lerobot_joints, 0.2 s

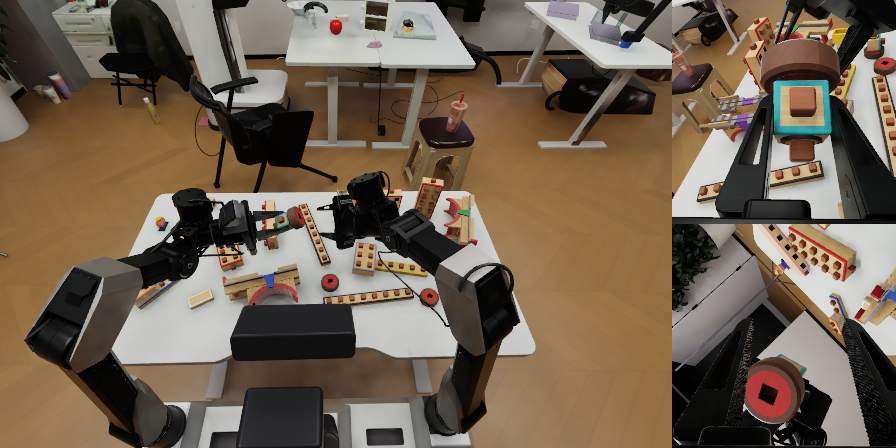R joints 31 107 -90 20 20 109, 374 -48 240, 50 66 -56, -71 -7 -70, 54. L joints -21 104 -62 -32 -52 26, 351 45 271, 26 -96 -7, -93 -23 -30, 31. Camera -86 -54 804, 62 -4 -78, -4 -100 1
{"right_j1.pos": 31.2, "right_j2.pos": 106.9, "right_j3.pos": -90.2, "right_j4.pos": 20.0, "right_j5.pos": 19.9, "right_j6.pos": 108.8, "right_grip.pos": 58, "left_j1.pos": -20.7, "left_j2.pos": 103.7, "left_j3.pos": -61.6, "left_j4.pos": -32.4, "left_j5.pos": -52.1, "left_j6.pos": 25.8, "left_grip.pos": 33}

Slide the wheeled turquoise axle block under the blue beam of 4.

{"right_j1.pos": 28.6, "right_j2.pos": 103.6, "right_j3.pos": -82.9, "right_j4.pos": 11.3, "right_j5.pos": 21.8, "right_j6.pos": 103.1, "right_grip.pos": 56, "left_j1.pos": -21.4, "left_j2.pos": 105.7, "left_j3.pos": -64.9, "left_j4.pos": -35.5, "left_j5.pos": -52.9, "left_j6.pos": 14.0, "left_grip.pos": 0}
